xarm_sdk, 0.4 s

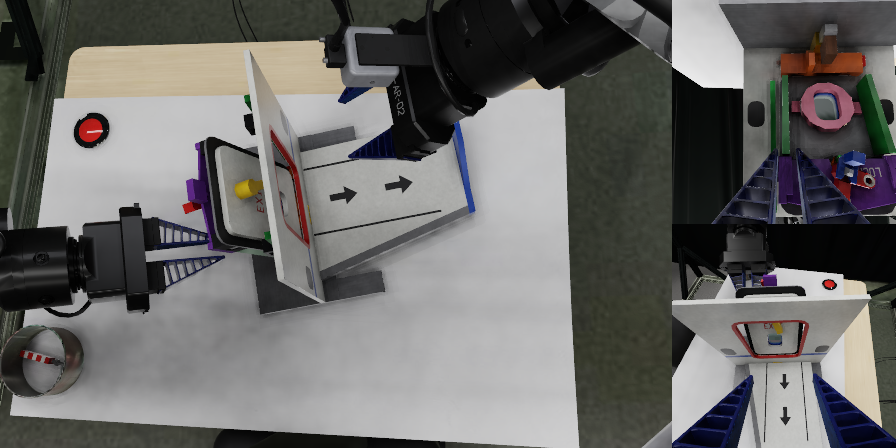R 382 -135 275, -15 74 -65, 98 20 0, 61. L 270 37 167, 18 -87 -47, 98 21 -1, 20. Camera 155 -203 856, 21 13 -97, 3 -99 -13
right.set_servo_cartesian([381.9, -135.1, 275.2, -179.6, -49.5, 101.1])
right.set_gripper_position(498)
left.set_servo_cartesian([269.9, 36.9, 167.1, -179.1, 62.1, 102.8])
left.set_gripper_position(167)

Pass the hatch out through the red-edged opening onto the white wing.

right.set_servo_cartesian([381.8, -135.1, 275.1, -179.6, -49.4, 101.1])
right.set_gripper_position(490)
left.set_servo_cartesian([273.5, 16.8, 158.2, -180.3, 62.3, 101.3])
